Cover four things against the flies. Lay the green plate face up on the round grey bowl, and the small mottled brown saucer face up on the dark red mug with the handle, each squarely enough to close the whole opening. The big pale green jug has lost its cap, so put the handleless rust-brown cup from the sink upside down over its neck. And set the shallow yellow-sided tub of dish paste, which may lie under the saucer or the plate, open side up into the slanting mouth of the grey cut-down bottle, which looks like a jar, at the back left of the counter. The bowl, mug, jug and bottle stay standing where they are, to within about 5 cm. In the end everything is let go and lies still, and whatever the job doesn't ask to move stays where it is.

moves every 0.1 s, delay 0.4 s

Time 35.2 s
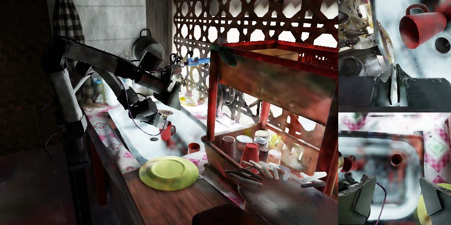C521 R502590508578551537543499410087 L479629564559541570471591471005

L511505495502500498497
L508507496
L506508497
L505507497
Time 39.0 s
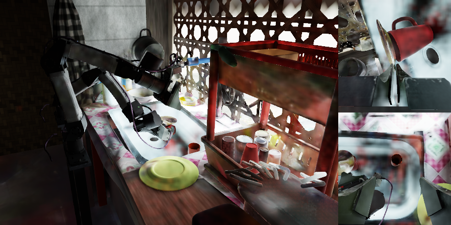C521 R502590508578551537543499410087 L483638562558536573471593478005

L500511496497502502540
L500511496497502502540
L500510496497502502540
L501508497497502501540
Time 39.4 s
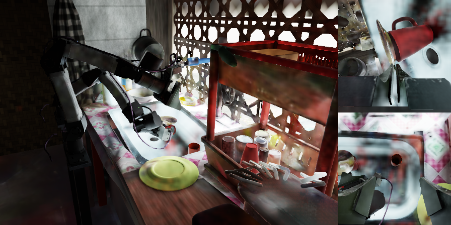C521 R502590508578551537543499410087 L483639562558535573472593478005

L501507497497502501540
L501507498498501501523
L501507498498501501500
L501507498498502501500
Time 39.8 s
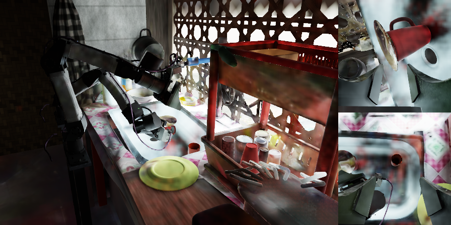C521 R502590508578551537543499410087 L483640561558535573471593478056

L501506497497502501500
L501505497497501501500
L501505498497501501500
L501505498498501501500
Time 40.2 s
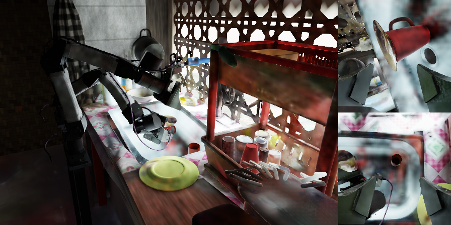C521 R502590508578551537543499410087 L483640561558535573471593478086

L502496496497502500500
L503488494496502498500
L501475489495502496500
L499462485494502495500
L494451482493502494463
L490441482493502493463
L490441496491502491477
L489449510490503490500
L494461528489504490500
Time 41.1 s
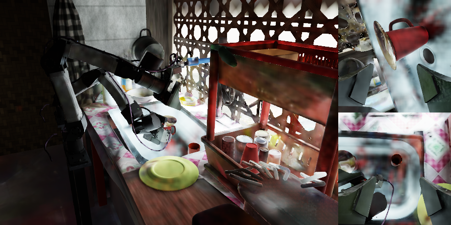C521 R502590508578551537543499410087 L482639559560535572472593477080

L504467536486506487500
L513470537485506486500
L517467537484507483500
L520465533484509481500
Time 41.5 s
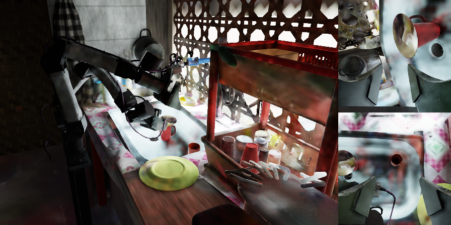C521 R502590508578551537543499410087 L478625556564535568478594473050

L518465530485510482500
L519463532484510481500
L519461533484511480500
L518461531485511480500
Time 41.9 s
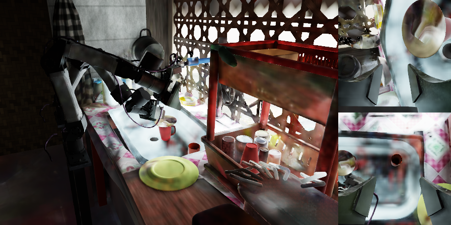C521 R502590508578551537543499410087 L478621568567536565484592465050

L518460532485512480500
L518460531485512479500
L516461529486512480500
L520461529486511479500
